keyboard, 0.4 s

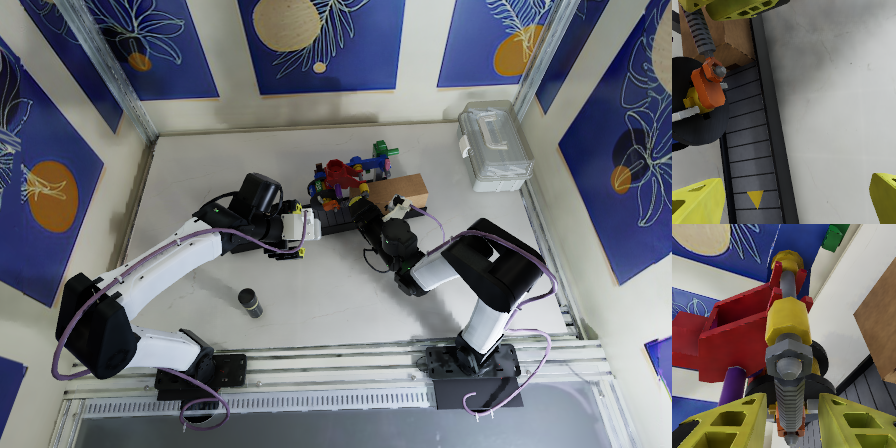R 26 787 547, -47 10 88, 33 94 7, 25. L -108 769 460, 50 79 36, 5 40 -92, 72. Camera 941, -3 85 53, 100 3 0

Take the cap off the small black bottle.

R> d13 r4 s24 x1 L> a29 f4 s33 k5 e4 j8 x1
